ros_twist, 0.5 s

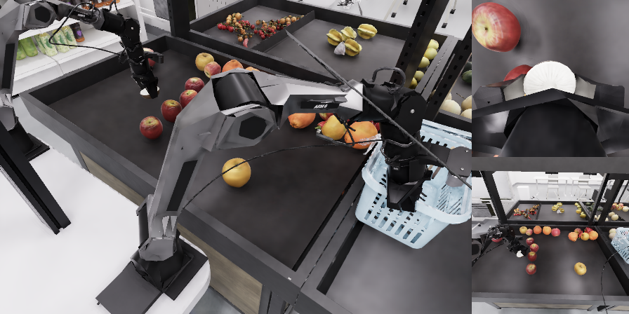R 326 -649 226, 7 -42 -91, 100 2 7, 15. L 418 207 110, 0 -17 -99, 26 95 -16, 67. Camera -153 -583 700, 57 42 -70, 58 -81 0

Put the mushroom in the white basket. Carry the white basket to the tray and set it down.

right_twist: {linear: {x: 0.065, y: 0.125, z: 0.018}, angular: {x: 0.04, y: 0.03, z: 0.46}}
right_gripper: {position: 0.000}
left_twist: {linear: {x: 0.012, y: -0.011, z: 0.030}, angular: {x: -0.09, y: 0.09, z: 0.42}}
left_gripper: {position: 0.026}
